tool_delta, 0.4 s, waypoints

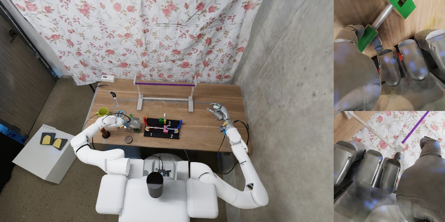R 307 1072 667, -84 28 46, -53 -30 -79, 42, tips -65 -135 237, -61 -187 238, -29 -143 139, -8 -144 135, 11 -149 126. L -256 1408 644, -10 97 21, 88 -1 47, 15, tips -60 154 218, -61 180 220, -33 154 124, -12 156 120, 8 162 113. Camera 1420, 0 86 51, 100 0 0

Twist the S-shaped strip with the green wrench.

R500500500500500500502t500500500i500500500r500500500 L500499500500500500515t497495502i499503501
